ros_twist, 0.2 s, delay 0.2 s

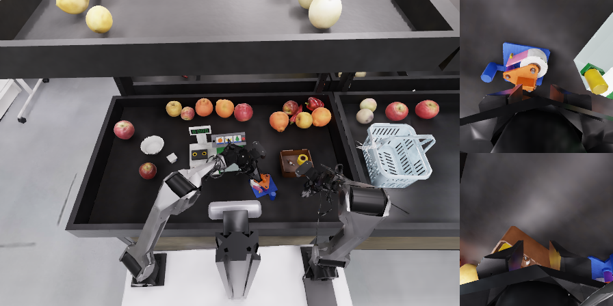R 307 -334 103, 42 -3 -91, -56 78 -29, 35. L 367 -103 112, 15 -36 -92, 88 48 -4, 42. Camera -160 -4 1084, 54 0 -84, -3 -100 -2

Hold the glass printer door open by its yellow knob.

right_twist: {linear: {x: -0.005, y: 0.074, z: -0.015}, angular: {x: 0.02, y: -0.34, z: 0.49}}
right_gripper: {position: 0.036}
left_twist: {linear: {x: 0.063, y: 0.116, z: 0.019}, angular: {x: -0.07, y: -0.06, z: 0.66}}
left_gripper: {position: 0.039}
